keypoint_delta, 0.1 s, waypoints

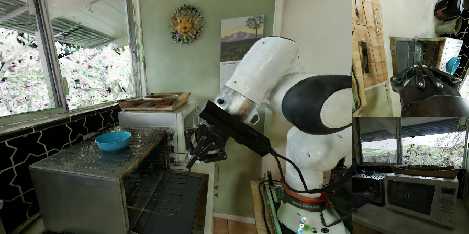R 31 220 383, -53 84 11, -82 -54 19, 0. Camera 477, -1 23 97, 100 4 0

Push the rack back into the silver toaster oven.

R530598505492496508487488509
